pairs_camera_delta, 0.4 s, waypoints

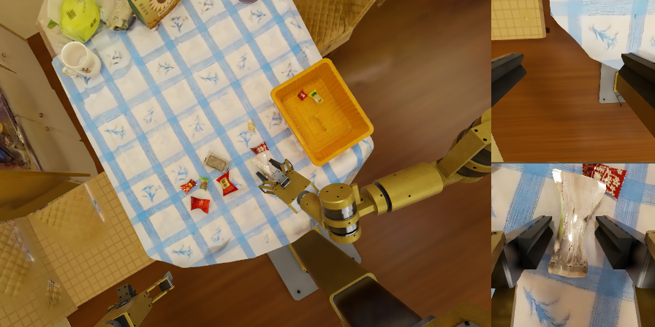R 67 17 892, -35 -31 88, 71 -71 3, 46. L -251 326 757, 2 3 100, 88 -47 0, 91. Camera 908, 0 -5 -100

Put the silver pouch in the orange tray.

R: position x=+12 y=-13 z=-41 rotation rx=+0.0 ry=+0.7 rz=-1.7 grip=-46 | L: position x=+0 y=+0 z=+0 rotation rx=+0.0 ry=+0.0 rz=+0.1
